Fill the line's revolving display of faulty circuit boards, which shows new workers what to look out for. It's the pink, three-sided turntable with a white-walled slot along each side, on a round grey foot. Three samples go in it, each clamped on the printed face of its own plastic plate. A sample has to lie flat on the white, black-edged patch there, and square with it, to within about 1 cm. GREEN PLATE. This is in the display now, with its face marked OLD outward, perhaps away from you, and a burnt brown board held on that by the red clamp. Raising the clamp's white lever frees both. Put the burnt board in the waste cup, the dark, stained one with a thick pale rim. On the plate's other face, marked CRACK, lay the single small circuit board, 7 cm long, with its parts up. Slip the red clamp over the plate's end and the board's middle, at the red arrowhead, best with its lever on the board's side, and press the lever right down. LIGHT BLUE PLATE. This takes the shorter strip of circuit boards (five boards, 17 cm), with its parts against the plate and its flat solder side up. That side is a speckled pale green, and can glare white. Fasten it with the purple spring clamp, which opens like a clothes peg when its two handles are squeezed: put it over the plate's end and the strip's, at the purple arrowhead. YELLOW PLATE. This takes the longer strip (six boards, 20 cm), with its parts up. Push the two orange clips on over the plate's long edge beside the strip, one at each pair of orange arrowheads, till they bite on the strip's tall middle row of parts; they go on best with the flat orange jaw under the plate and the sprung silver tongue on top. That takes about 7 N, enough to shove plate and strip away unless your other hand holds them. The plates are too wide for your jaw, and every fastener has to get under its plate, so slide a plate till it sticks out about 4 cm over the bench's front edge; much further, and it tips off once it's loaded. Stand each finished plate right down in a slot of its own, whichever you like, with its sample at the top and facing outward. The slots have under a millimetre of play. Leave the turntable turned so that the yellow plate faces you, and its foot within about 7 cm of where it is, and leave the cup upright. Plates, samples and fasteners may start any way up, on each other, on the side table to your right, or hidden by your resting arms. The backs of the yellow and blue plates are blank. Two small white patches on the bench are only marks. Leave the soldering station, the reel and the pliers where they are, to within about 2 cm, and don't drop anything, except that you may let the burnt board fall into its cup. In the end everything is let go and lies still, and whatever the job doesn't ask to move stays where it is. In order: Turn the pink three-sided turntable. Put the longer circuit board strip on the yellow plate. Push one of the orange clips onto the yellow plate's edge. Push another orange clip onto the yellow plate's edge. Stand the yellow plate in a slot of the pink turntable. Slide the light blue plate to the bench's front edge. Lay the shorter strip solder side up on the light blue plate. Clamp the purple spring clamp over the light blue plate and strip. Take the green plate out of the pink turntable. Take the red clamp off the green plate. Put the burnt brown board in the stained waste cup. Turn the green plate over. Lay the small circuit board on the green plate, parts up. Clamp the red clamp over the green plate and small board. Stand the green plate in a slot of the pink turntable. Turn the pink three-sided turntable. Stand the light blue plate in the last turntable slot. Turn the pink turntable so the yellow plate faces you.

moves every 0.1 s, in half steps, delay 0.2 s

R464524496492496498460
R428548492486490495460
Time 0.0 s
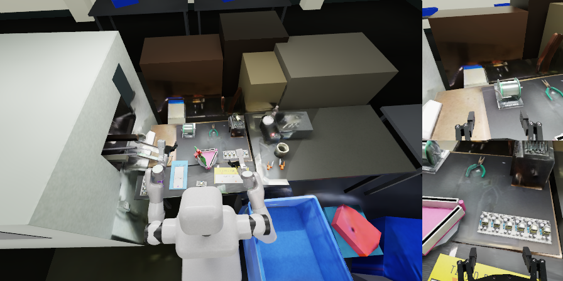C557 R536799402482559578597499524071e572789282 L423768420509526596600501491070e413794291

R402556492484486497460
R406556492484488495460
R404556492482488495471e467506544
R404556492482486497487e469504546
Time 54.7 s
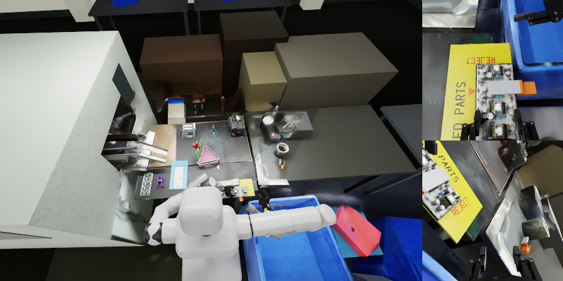C557 R582813349502537593553421531041e617718295 L533824351567574504507500400052e422789310

R546486591492538536500e492450503
R558484598497540540500
R564484602501538540500
R574494599501536540500
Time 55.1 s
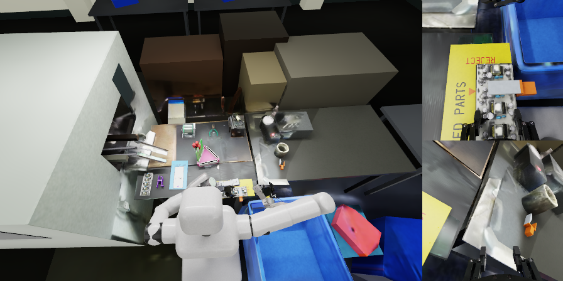C557 R593812365517548586579441517041e615709302 L533824351567574504507500400052e422789310

R580498595503534542500e506496472
R589500588503530542500e510510465
R593502582505530544500
R584504563504526536500
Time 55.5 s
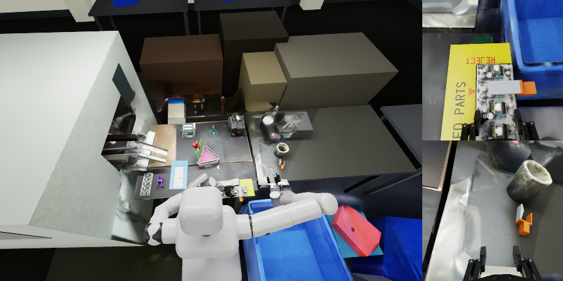C557 R608814382521556580595469497041e615707300 L533824351567574504507500400052e422789310

R567504550502520530500
R560506542500516528500
R560506540502516526500
R539502522503510516500
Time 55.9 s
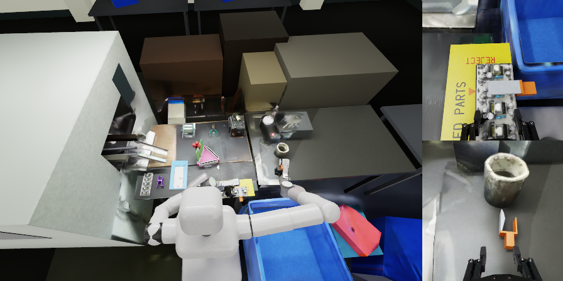C557 R623816393518561577598493483041e617711295 L533824351567574504507500400052e422789310

R514502507502506506500
hold
hold
hold
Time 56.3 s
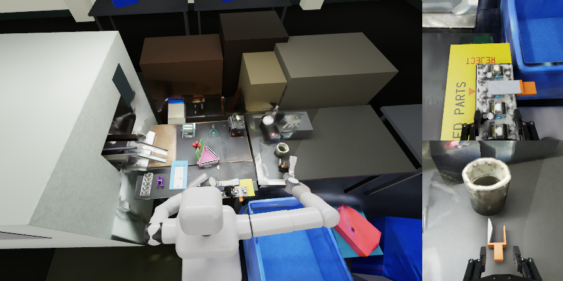C557 R628816396518562577598499478041e618716292 L533824351567574504507500400052e422789310

hold
R500518506
R503532512
R507536508
R505524508502504504500
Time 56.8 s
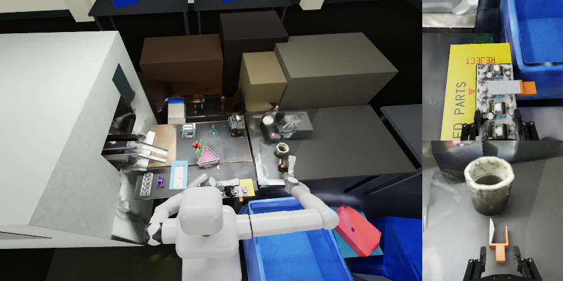C557 R628819397517562576598498480041e618722290 L533824351567574504507500400052e422789310

R503518508
R502516506
R500518500
R500516498
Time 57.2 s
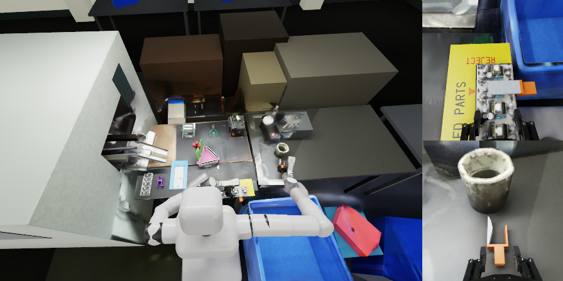C557 R628823398517562577598499478041e618733285 L533824351567574504507500400052e422789310

R502516498
R502518498
R500516500
R500510500500502500460
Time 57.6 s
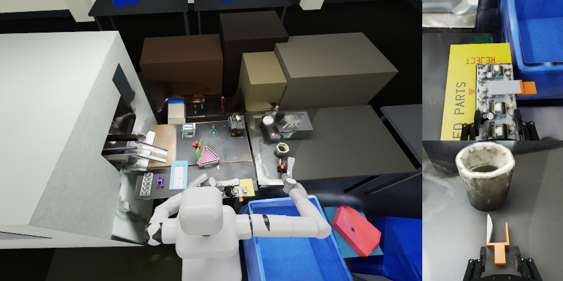C557 R628826399517562577598500478041e617737284 L533824351567574504507500400052e422789310

R500506498500502500460
R500504498500500500470
R500502498500500500485
R500502498500500500485
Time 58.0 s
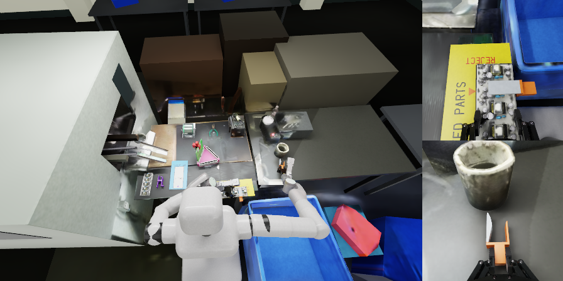C557 R628827399518562577597500478015e617738284 L533824351567574504507500400052e422789310

R502504496500500500485
R500504496
hold
hold
hold
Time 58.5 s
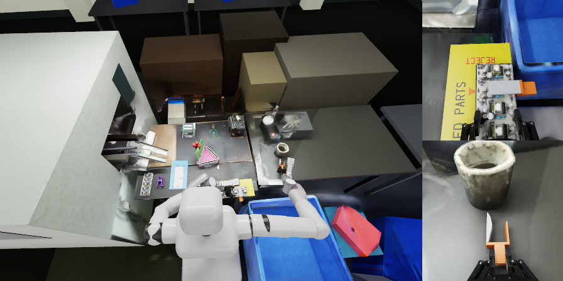C557 R628827399518561577597500478015e617735285 L533824351567574504507500400052e422789310

R500468498
R500432498
R457442487501494512490
R410484466500486524490
R394514437498484530490
R402510428498486534490
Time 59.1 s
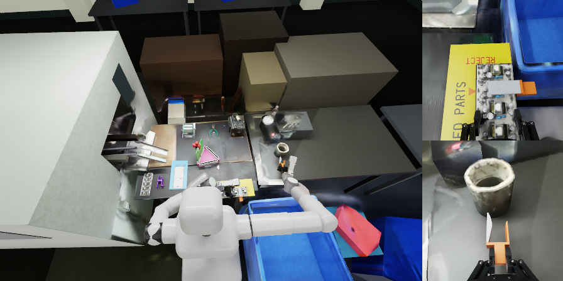C557 R623818397512561578597509478015e618721290 L533824351567574504507500400052e422789310

R413500422500488534490
R419492423502490534490
R425492415502492534490
R429492411502494534490
